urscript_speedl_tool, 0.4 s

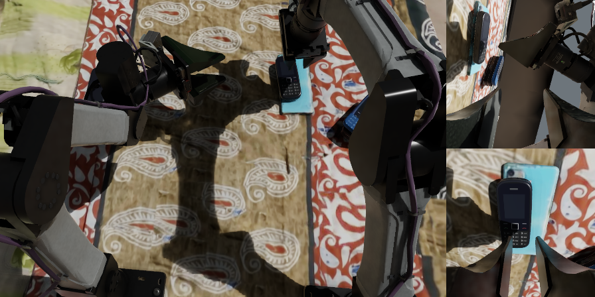R 137 572 410, -1 95 31, 100 -2 9, 28. L -32 521 364, 81 15 57, 3 -98 21, 52. Camera 646, -4 94 35, 100 4 0

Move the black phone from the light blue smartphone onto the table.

speedl(in_tool([-0.009, -0.008, 0.012, 0.00, -0.01, 0.01]), a=5) # right
rq_move(118) # right
speedl(in_tool([-0.006, -0.022, -0.055, 0.44, 0.15, -0.52]), a=5) # left
rq_move(103) # left
